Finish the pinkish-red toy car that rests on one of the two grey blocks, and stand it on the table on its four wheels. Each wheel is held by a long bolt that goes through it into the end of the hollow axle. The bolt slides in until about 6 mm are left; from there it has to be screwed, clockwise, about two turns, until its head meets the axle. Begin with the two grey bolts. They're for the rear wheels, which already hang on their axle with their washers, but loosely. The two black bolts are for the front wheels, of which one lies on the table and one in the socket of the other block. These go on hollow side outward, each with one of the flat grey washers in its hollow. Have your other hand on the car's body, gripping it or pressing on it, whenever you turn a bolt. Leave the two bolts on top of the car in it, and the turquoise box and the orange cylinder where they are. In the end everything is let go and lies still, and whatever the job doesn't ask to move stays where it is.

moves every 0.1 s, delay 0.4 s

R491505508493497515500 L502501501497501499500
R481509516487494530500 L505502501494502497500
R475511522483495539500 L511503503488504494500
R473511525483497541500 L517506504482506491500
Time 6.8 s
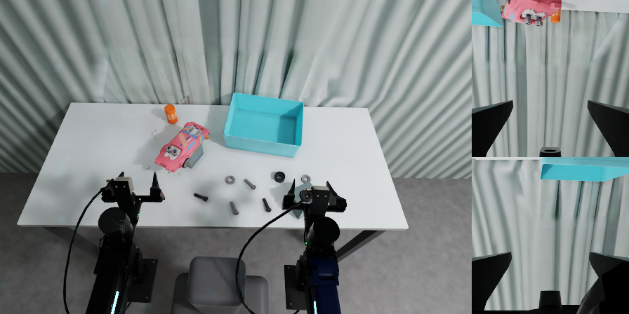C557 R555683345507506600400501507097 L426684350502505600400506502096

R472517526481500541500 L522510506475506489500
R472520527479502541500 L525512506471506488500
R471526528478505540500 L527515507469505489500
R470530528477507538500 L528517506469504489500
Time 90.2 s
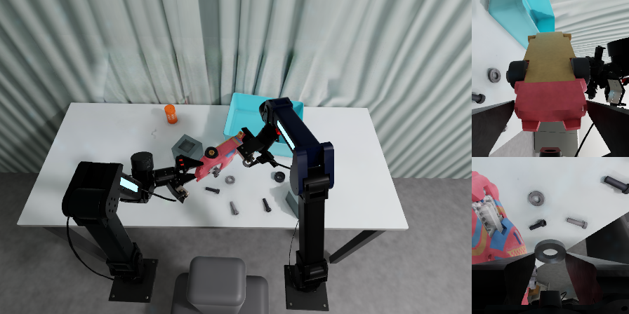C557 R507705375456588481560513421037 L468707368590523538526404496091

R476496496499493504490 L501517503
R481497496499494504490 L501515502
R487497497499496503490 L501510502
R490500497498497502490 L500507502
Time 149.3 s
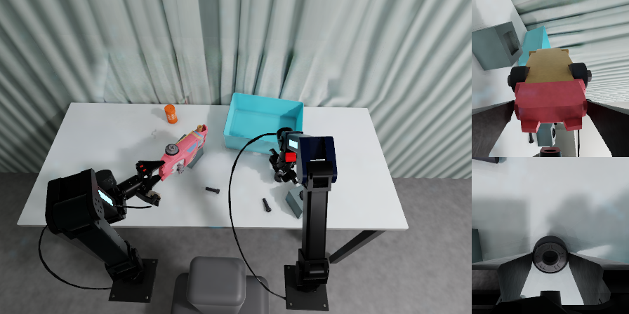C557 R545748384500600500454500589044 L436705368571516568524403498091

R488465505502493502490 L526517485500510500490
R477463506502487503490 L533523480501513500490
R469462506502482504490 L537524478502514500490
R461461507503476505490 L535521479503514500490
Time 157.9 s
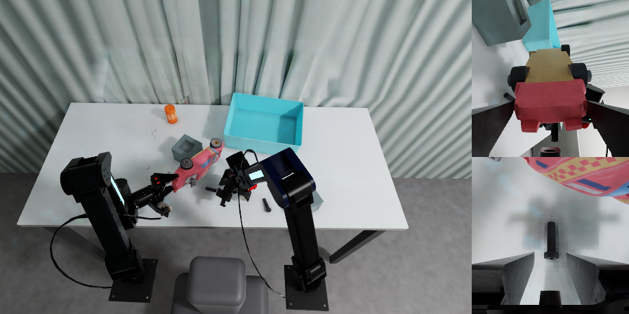C557 R482744366448584517531500595039 L446718363579516559523403496091

R499510499
R499509499
R499506499
R499504499
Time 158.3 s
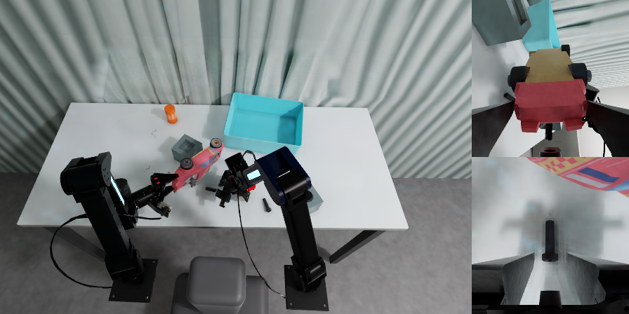C557 R481748367448584516531500595039 L446718363579516559523403496091

R499502499
R499503499
R499502499
R499502499
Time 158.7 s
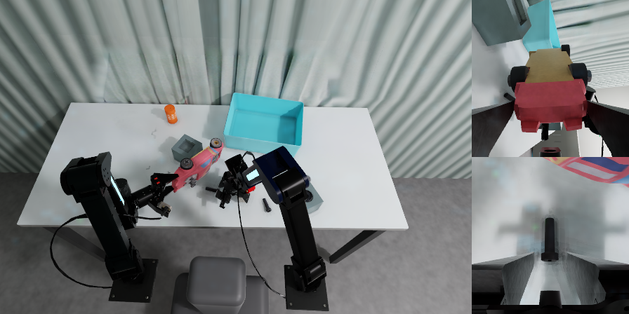C557 R481750367448584517531500595039 L446718363579516559523403496091

hold
hold
hold
hold
hold
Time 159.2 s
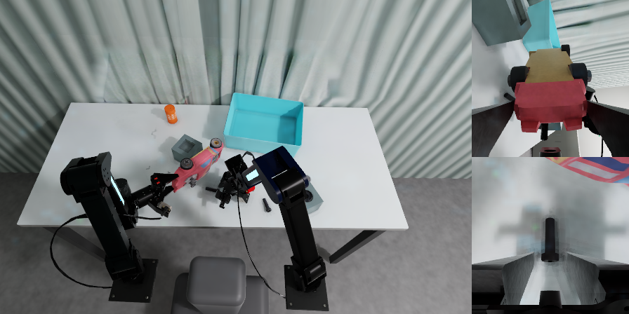C557 R481750367448584516530500595039 L446718363579516559523403496091

R500501499500500500461
R500500499500500500461
R500500500500500500475
R501500500499500500480
R501500500499500500480
R501500499500500500480
R503483501503496500490
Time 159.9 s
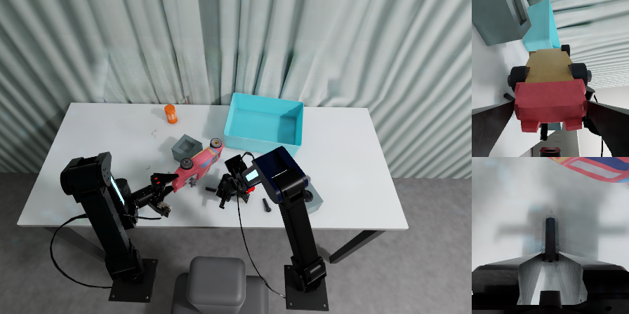C557 R481750367448584516530500595021 L446718363579516559523403496091

R506465502507492500490
R512451506516482500490
R518450506523475499490
R525451504531466496490
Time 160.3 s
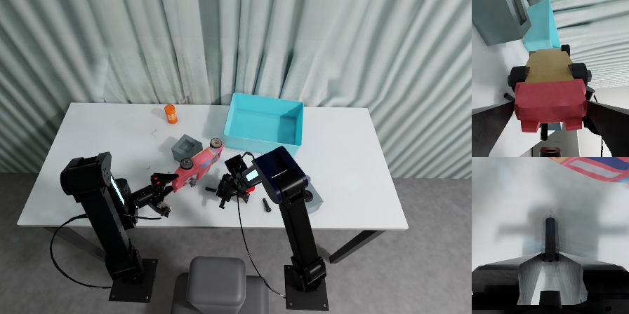C557 R481750367448584516530501595021 L446718363579516559523403496091

R527450504537461495490
R528450502542458493490
R529452500544458492490
R524457501546459490490
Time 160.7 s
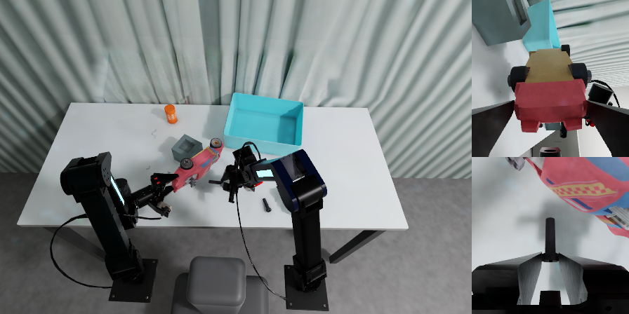C557 R486733369444580521509481598021 L446718363579516559523403496091

R520461504548461488490
R512467510549463486490
R507469516550464485490
R502472521551466484490
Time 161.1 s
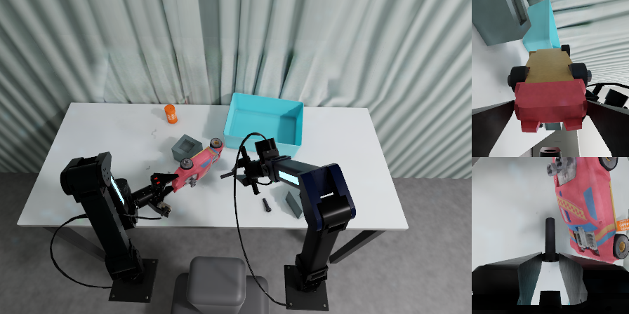C557 R498716370436571529463439570021 L446718363579516559523403496091

R499472525553467483490
R497472526553469482490 L503501498
R497473526553470481490 L506501496500502500490
R497479522547475482490 L514503491500505500490
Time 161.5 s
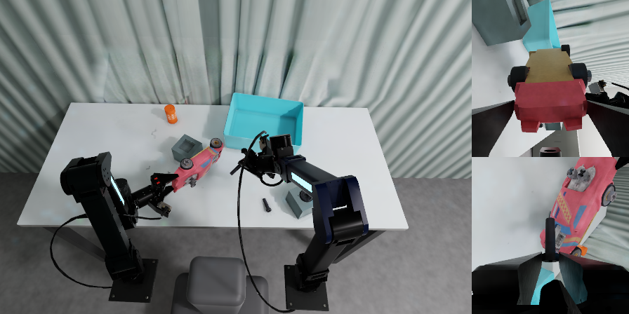C557 R503706373432563537434425506021 L446718363579516559523403496091

R496484520542479484490 L520505487500507500490
R495496514530485489490 L524505485500509500490
R494504511521490493490 L523504486501508500490
R495503506512494497490 L517503489501506500490
